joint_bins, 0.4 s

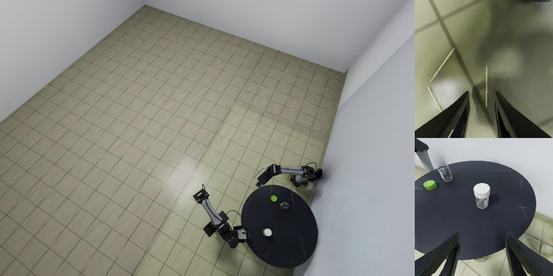R joints -4 33 19 -29 -48 -35, 195 -199 528, 54 70 -46, 79 -61 1, 60. L joints 48 185 86 30 -17 -34, 229 636 23, 3 46 -89, 100 -9 -2, 34. Camera 40 -434 2056, -36 30 -88, 65 76 0

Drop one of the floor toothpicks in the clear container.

128 128 128 128 128 128 157 128 137 138 127 128 128 86
